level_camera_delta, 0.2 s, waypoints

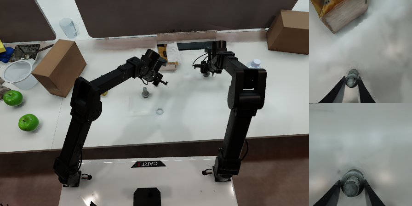R 266 778 648, 1 86 50, 100 0 -2, 36. L -8 774 584, 29 87 40, 81 0 -59, 19. Camera 832, -2 87 50, 100 2 0

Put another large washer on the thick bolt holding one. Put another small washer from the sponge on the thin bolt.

R499514500499499500464 L500512501499500501481
